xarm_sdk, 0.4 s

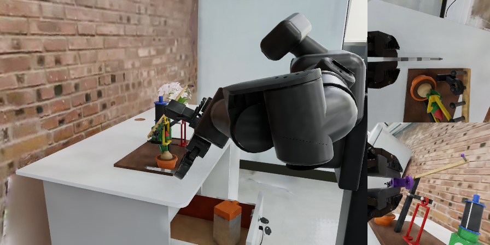R 354 -50 147, 76 60 24, 37 -9 -93, 18. L 353 186 44, 51 -22 -83, 5 -96 29, 7. Camera 55 958 423, 34 -90 -27, -94 -35 0
right.set_servo_cartesian([353.9, -50.5, 147.4, -75.4, -16.7, -56.0])
right.set_gripper_position(185)
left.set_servo_cartesian([353.4, 185.5, 43.7, 160.8, -28.6, 12.4])
left.set_gripper_position(77)

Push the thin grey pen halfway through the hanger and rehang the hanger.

right.set_servo_cartesian([354.0, -50.6, 147.3, -75.3, -16.8, -56.1])
right.set_gripper_position(0)
left.set_servo_cartesian([331.7, 185.4, 68.1, 146.4, -30.4, 13.2])
left.set_gripper_position(0)
